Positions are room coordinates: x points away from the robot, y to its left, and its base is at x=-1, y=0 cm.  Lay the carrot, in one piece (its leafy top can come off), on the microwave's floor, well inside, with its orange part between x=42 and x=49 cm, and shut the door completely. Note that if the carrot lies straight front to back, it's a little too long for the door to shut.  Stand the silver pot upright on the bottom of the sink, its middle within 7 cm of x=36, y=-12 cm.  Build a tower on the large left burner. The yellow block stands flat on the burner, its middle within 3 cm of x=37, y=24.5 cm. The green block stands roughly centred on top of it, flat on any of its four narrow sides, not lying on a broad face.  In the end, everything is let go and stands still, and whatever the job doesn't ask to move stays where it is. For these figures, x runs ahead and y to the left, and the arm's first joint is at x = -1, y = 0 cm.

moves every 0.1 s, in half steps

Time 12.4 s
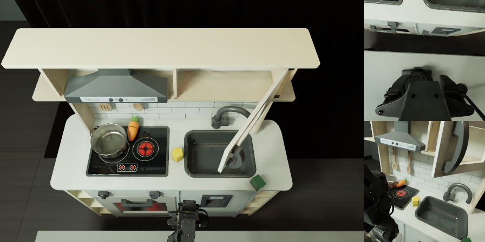C559 R504675280503599511400504492050

R478504518501494503486
R457506539505486504486
R442510548503476504492
R438510550504474502500
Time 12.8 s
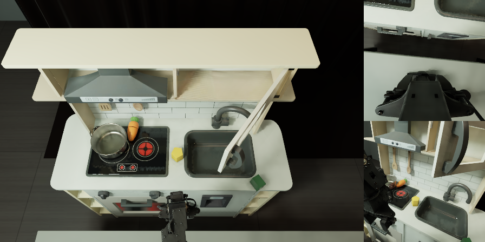C559 R496677286501599510401503485037

R440508547504476502500
R440508547504476502500
R438508550504476502500
R439510548502478501500
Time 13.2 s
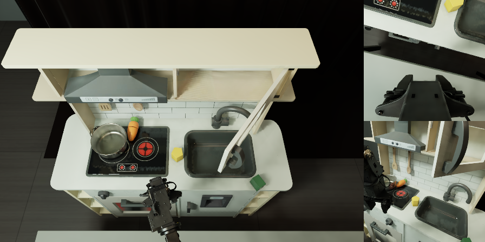C559 R485678295499599511405503470037

R439510548501478503500
R437510548503478504500
R436510545503478504500
R435510542503478504500
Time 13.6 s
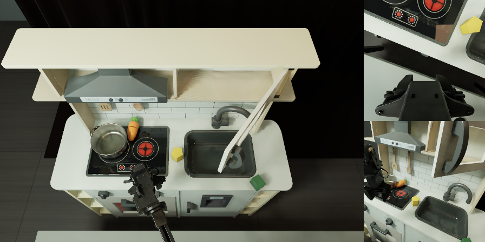C559 R474680304498599512409503459037

R432510545503478504500
R433510543503478504500
R433512543504478506500
R433512543504480506500
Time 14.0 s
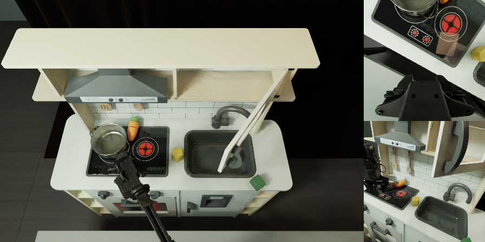C559 R463682313495599513415502447037

R434512541502480505500
R434514541502480505500
R433516543504480506500
R435516542504480506500
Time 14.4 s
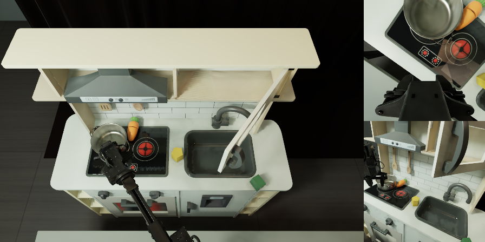C559 R451684321492599513423502437037

R435516542502480505500
R435518542502482505500
R440518538500482504500
R460514523498488504500
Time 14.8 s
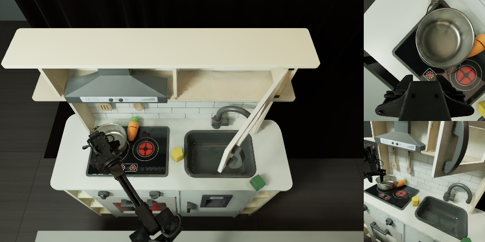C559 R440687329488598513430501428037

R467510518500490504500
R468506520500490504500
R469506518501490503500
R473508514501490503500
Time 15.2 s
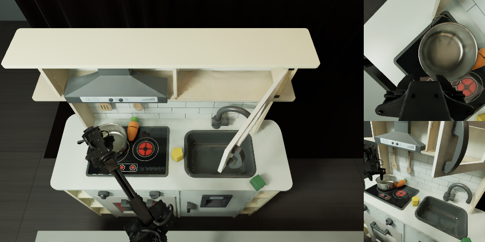C559 R435688333487598513434501425037

R475506510500492504500
R478502509500494504500
R480502508501494503500
R480502508501494503500
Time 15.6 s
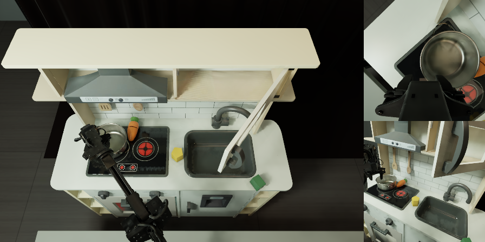C559 R432689335486598512436500423037

R482502509500494504500
R483502507500494504500
R488500506501496503500
R493500501
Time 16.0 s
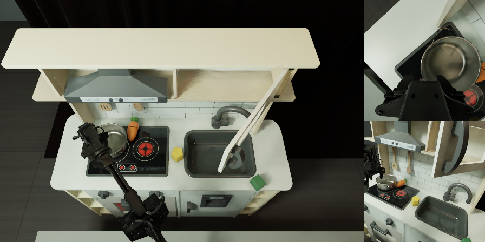C559 R431689336486598512437500422037

R496498500
R493498501
R495498502
R496496500
R496498500
R496498500
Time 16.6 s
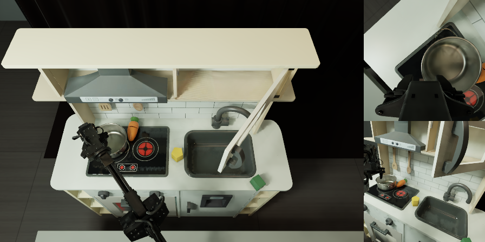C559 R430689336485598511438500422037

hold
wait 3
R494516504502504501500
R489534510502510501500
R486544511500508500500
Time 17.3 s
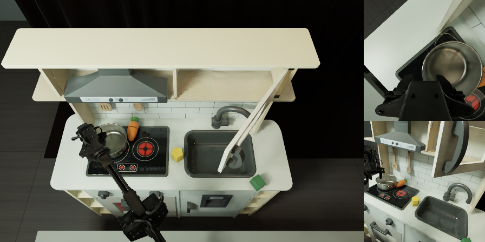C559 R428691337483598514437500423037

R489552508
R492544507
R495534506
R496520503499502497463
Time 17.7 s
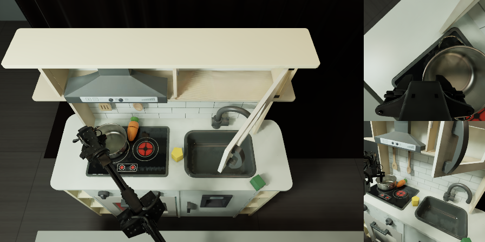C559 R426698338483598513436499423030

R500512500499502497463
R502508501499502497478
R504506500499502497494
R502506501498502499494
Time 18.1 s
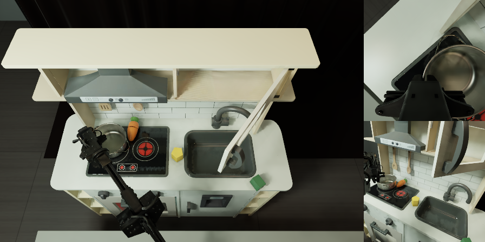C559 R426698338484598513436500423007

R503506499498500499494
R503484495
R504468491
R502448486
R500430482
R496448489
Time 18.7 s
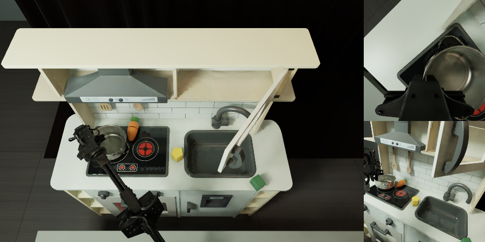C559 R426693336486599510436499423007

R498472499505500503495
R500486500
R502486501
R502488501
R502490501
R502490501
R500492500
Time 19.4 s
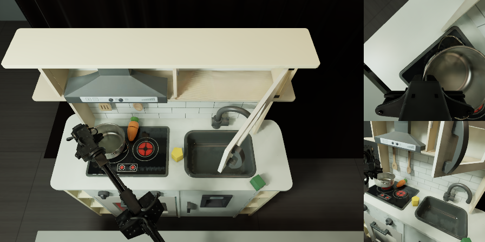C559 R426691335486598511436499423007

R500494500
hold
hold
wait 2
R524486500499502502495
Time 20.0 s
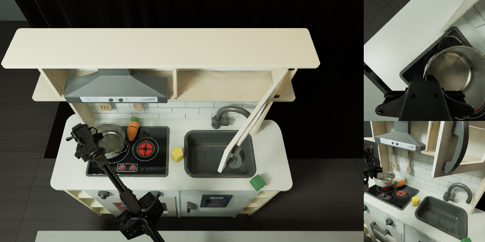C559 R426689335485598512436500423007

R551470500500504500495
R565464498501508503495
R575468501501510503495
R575474501501510503495
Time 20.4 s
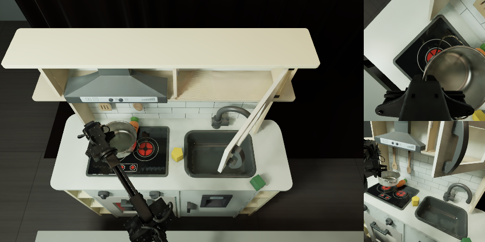C559 R439683334486598513432500427007

R573478500499508502495
R574480502501508503495
R575484505501510503495
R551490504501508503495
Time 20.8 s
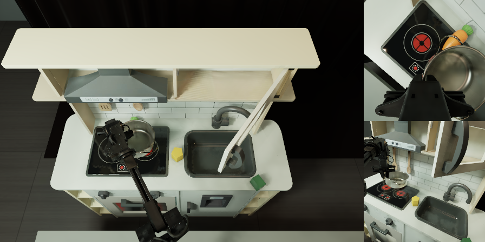C559 R452679334487598514428500431007

R550494506501506503495
R564496506499506502495
R574496507499510502495
R555496506501508503495
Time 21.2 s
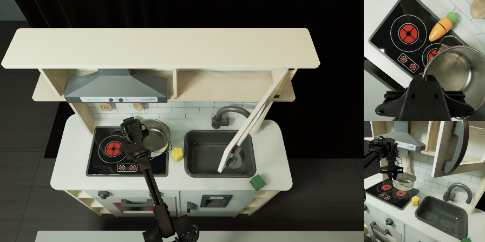C559 R464678335488598514425500434007

R553500505501508503495
R565504507499508502495
R575502509499510502495
R556502509501508503495
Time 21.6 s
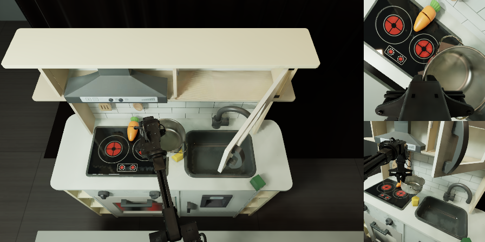C559 R476678336488598514422500438007

R552506507501508503495
R563510508501508503495
R575512509501510503495
R556508509499510502495
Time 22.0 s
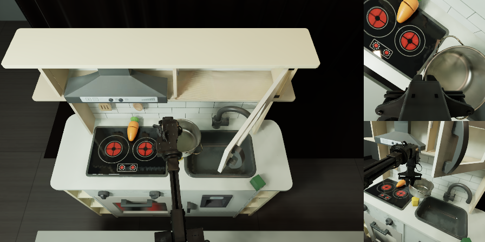C559 R487680337488598515419499442007

R552514507499508502495
R560524504499506502495
R573528506500508500495
R554520504501508503495
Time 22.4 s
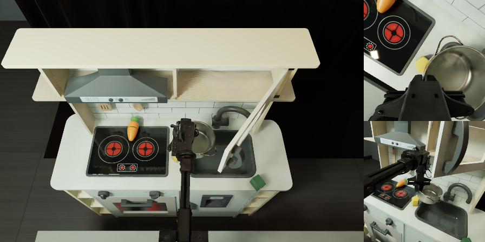C559 R498683338489598515417499445007

R546526502501506503495
R555538502
R564542502499506502495
R548532501496508503495
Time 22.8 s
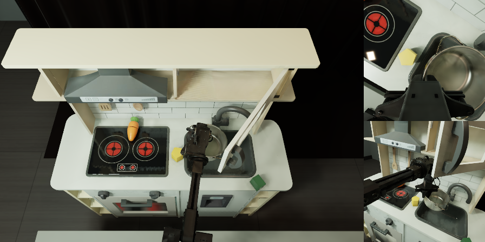C559 R508688338489598517416500446007

R542540500496504503495
R547554500499502502495
R549558499
R538562498498504504495
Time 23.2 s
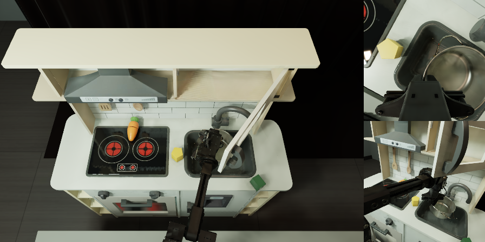C559 R516696338490598517415500447007

R523562498
R512556497
R507546499
R503540499
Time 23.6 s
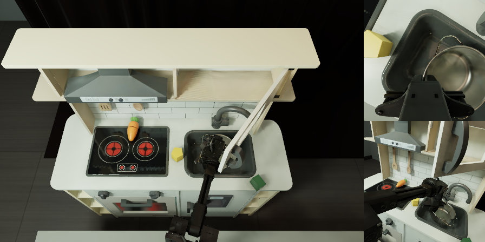C559 R518705338489598517415499447007

R503534499
R503528499
R503526499
R501520498
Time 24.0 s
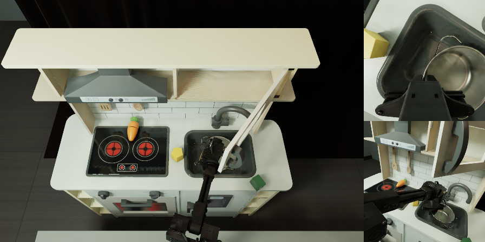C559 R518709338489598517415499447007

R501518498
R503522499
R503524499
R503520499
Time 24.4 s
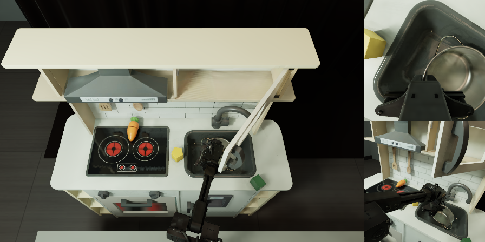C559 R518712338489598517415499447007

R500512500499502502522
R501508498499502502522
R501508498499502502516
R501510498
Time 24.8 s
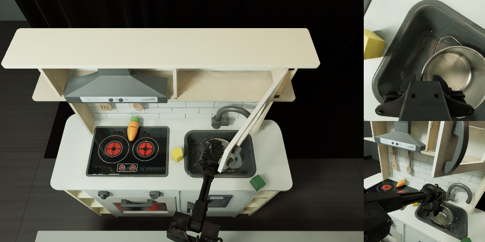C559 R518712338489598517415500447027

R501510498
R501508498
R503506499
R501504498
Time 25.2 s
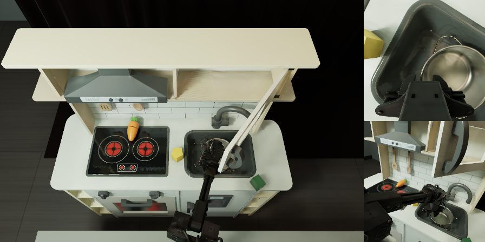C559 R518712338489598517415499448027

hold
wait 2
R501468498
R503434499501502498500
R487426496503506499500
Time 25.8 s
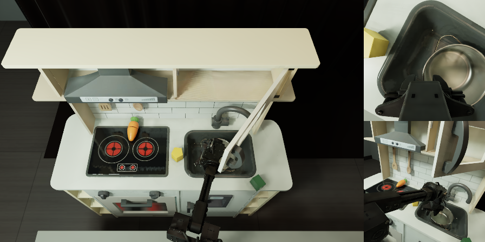C559 R518708337487598515414497450027

R467422495509510500500
R441430489513518502524
R417434487514524502524
R422448491514516502513
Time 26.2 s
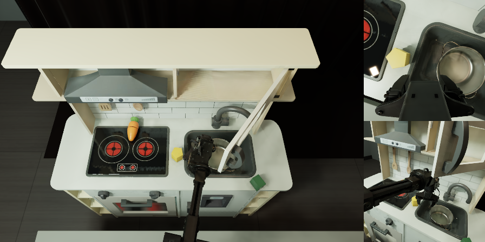C559 R507695335488596524406497466049

R441470498511508501500
R457482502507506499500
R471488500505502498500
R475496501504502500500
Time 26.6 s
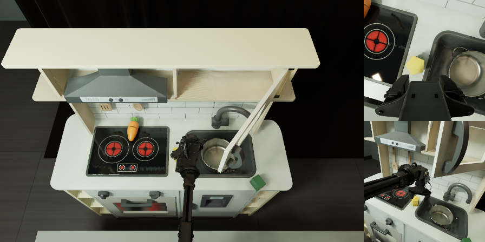C559 R500692336489595529404498471050

R479502501
R481504502503502499500
R484504501
R484504501504502497500
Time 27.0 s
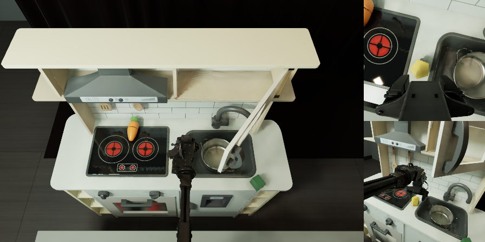C559 R497693336489594531404498474050

R484504501
R484504501501502498500
R488502501
R494502499
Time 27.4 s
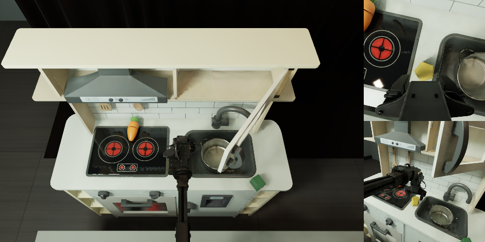C559 R495694337490594532403498475050

hold
hold
hold
hold
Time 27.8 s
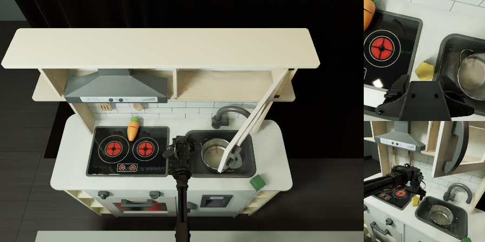C559 R494694337491594532403499475050

hold
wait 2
R497518505
R497536512
R497542512
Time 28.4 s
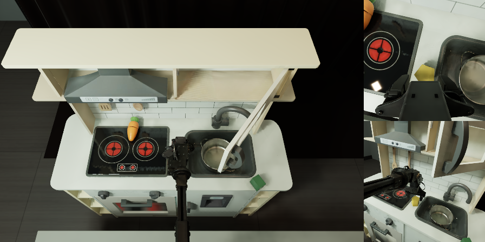C559 R494697338491594534403500475050

R494548513
R495540511
R497532507
R498518504497500501494
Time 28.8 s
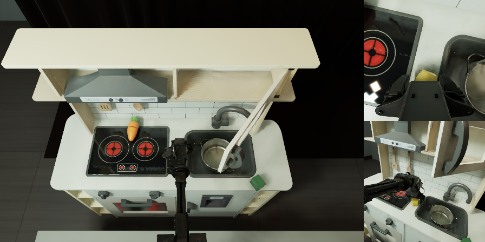C559 R493704340491594534403500475049

R500506500497500501494
R500502500500500500488
R500502500500500500488
R500502500499500502488
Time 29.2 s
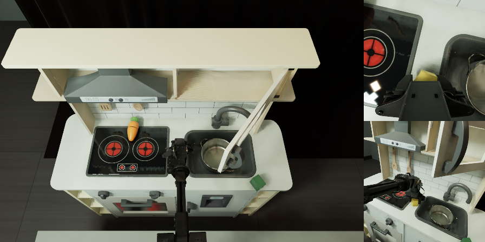C559 R493705340491594533403500475038

R500500500499500502488
R500500500500498500494
R500502500500500500494
R501486498500500500494
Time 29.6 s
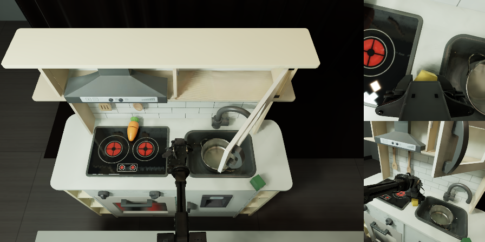C559 R493705340491594533403500475038

R501470498500500500504
R502452501
R501440503
R502454505
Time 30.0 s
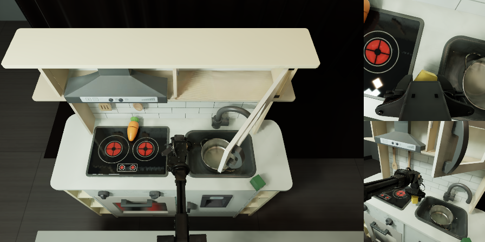C559 R493699340491595531403499475038

R503478504
R502490501
R502490501
R501490503
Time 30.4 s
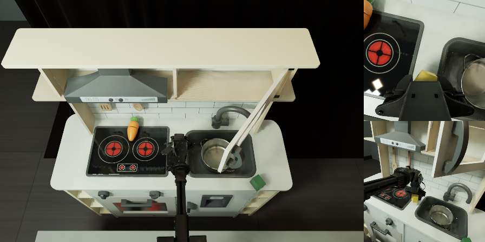C559 R493698340490594532403499475038

R502494501
R502496501
hold
hold
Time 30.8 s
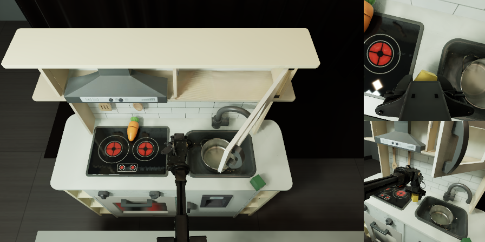C559 R493697340490594532403499475038

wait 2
R475496501
R451492501
R428496503500498500500
R419504503
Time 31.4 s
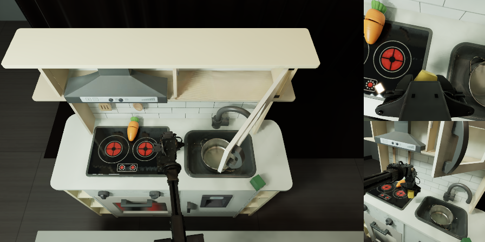C559 R484694341492593535402499478038

R424508501
R424512501
R422508505496498498500
R422508505
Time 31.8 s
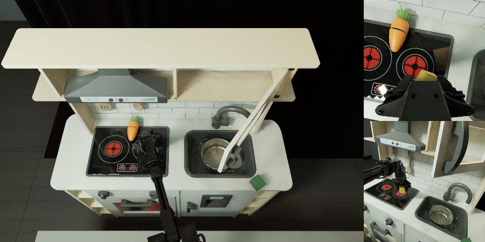C559 R470694342492594535402499479038

R421510502
R421514502498498499500
R423514503
R423514503
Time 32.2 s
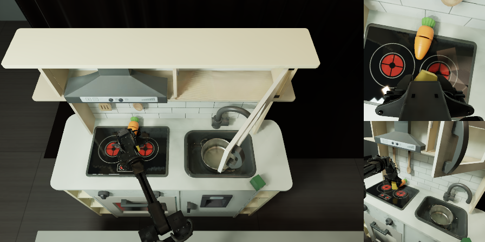C559 R456694343492593535402499479038

R421516507498498499500
R430518507
R438520504496498498500
R449520504
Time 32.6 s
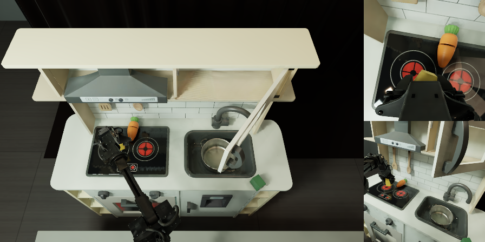C559 R443695345492593535402499480038

R457518506
R472518502
R484524501
R487524500
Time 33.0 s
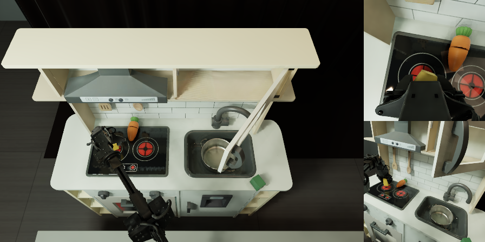C559 R439698345492594534402499480038

R488524501
R489524499
R491518500
R494520499
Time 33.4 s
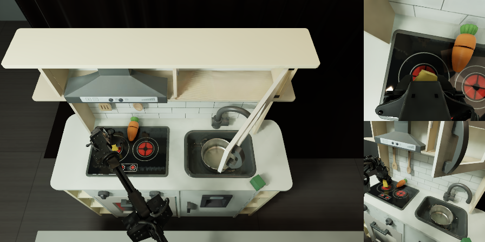C559 R438700346493594534402500480038

R496524500
R496524500
R498520499498500499514
R497516496498500499514
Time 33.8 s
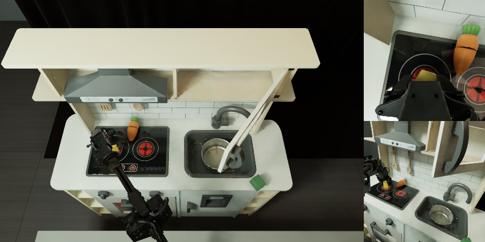C559 R437701346492594534402499481045

R497512496498500499509
R499512497
R499512497
R497512496
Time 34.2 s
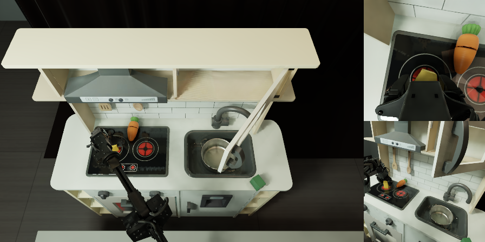C559 R437702346492594534402499481050

R498510499
R500506500
R500504500
hold
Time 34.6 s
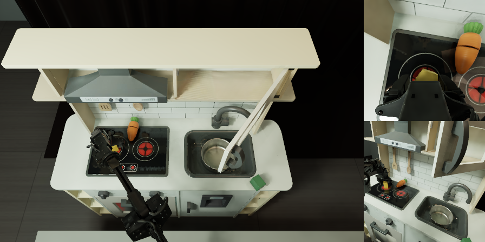C559 R437703346493594534402499481050

hold
R501472494
R502444486
R504436487502500501500
R503432493507502503500
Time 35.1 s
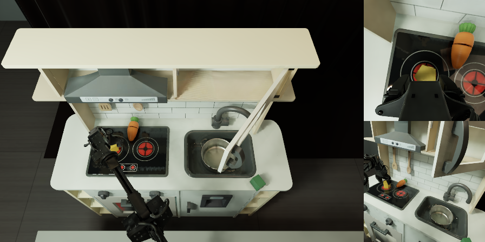C559 R438697344494594533402500481050

R509452504515506505500
R515470514522510504500
R523478522529514505500
R529486527531516504500
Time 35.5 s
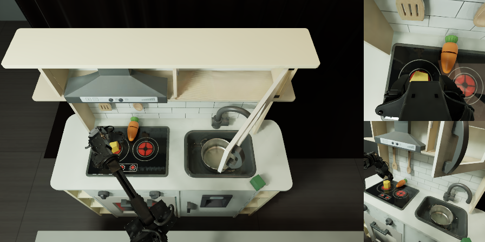C559 R441692347495587549401500489050

R533484529531516504500
R535486532532516502500
R536494531530516501500
R534502525526512501500
